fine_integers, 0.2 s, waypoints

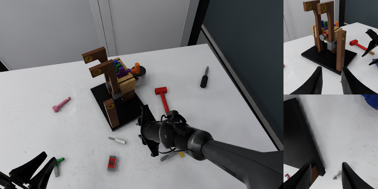R 335 -93 70, 46 33 -82, -86 -7 -51, 34. L 226 152 220, 82 -54 -18, -55 -84 -1, 24. Camera 81 -54 646, 57 -9 -81, -16 -99 0
33475,-9318,7017,-19439,16507,-1902,3428,22640,15250,21988,20759,-6275,17390,2383

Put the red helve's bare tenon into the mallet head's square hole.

36079,-12464,6841,-20604,14826,-4262,3348,22661,15279,22009,20762,-6267,17395,2341
